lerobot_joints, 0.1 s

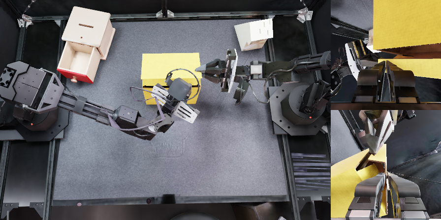R joints -25 -12 67 -29 -61 -51, 79 -96 212, 1 100 -1, 41 0 91, 2. L joints -18 21 0 72 64 -102, 32 -65 209, 72 -54 -42, 60 80 0, 0. Camera -285 9 1010, 29 0 -96, -2 -100 -1
{"right_j1.pos": -25.4, "right_j2.pos": -12.3, "right_j3.pos": 66.8, "right_j4.pos": -28.7, "right_j5.pos": -60.9, "right_j6.pos": -50.7, "right_grip.pos": 4, "left_j1.pos": -17.9, "left_j2.pos": 21.1, "left_j3.pos": -0.2, "left_j4.pos": 71.7, "left_j5.pos": 64.5, "left_j6.pos": -101.7, "left_grip.pos": 0}

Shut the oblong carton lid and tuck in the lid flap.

{"right_j1.pos": -24.1, "right_j2.pos": -12.5, "right_j3.pos": 67.1, "right_j4.pos": -28.3, "right_j5.pos": -60.9, "right_j6.pos": -50.8, "right_grip.pos": 0, "left_j1.pos": -14.3, "left_j2.pos": 21.0, "left_j3.pos": 1.7, "left_j4.pos": 72.2, "left_j5.pos": 62.3, "left_j6.pos": -102.7, "left_grip.pos": 0}
